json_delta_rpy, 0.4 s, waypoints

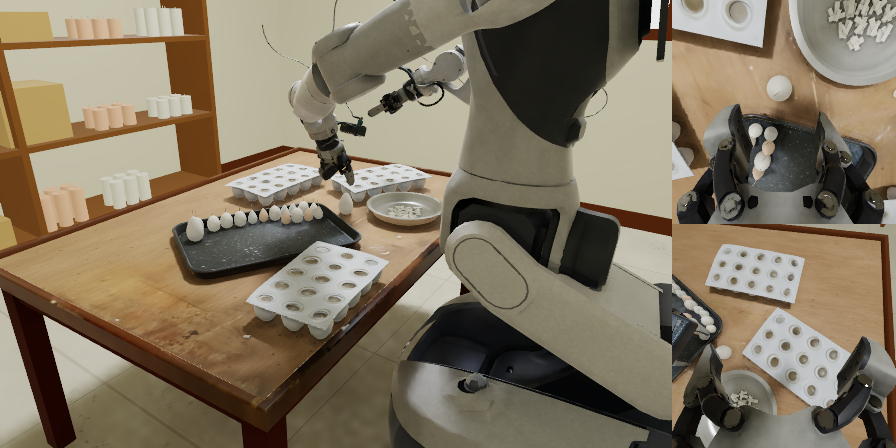R 462 -238 250, 83 13 -54, 16 -99 0, 126. L 449 -40 105, -11 -41 -91, -97 24 0, 70. Camera -212 1019 509, 50 -77 -39, -84 -54 0

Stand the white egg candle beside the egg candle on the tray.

{"left": {"position": {"x": -1.6, "y": -16.5, "z": -47.2}, "rotation": {"roll": -0.3, "pitch": 0.2, "yaw": 0.2}, "grip": 0.55}}
